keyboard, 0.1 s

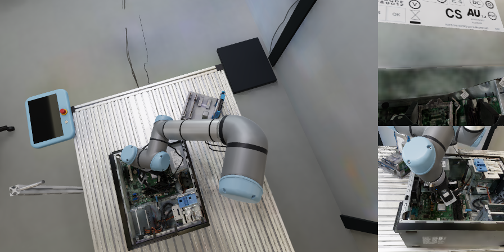R -106 1207 83, 44 88 -18, 16 -27 -95, 82. Camera 1254, 0 96 26, 100 0 0

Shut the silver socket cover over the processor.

> s1 x1
